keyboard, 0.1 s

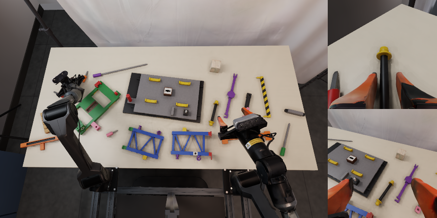R 227 690 214, -23 49 84, 96 -4 28, 91. L -550 955 495, -57 59 58, 72 2 69, 25. Camera 980, -3 94 33, 100 3 0

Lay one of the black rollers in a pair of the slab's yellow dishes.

R> x1 L> d1 r1 x25
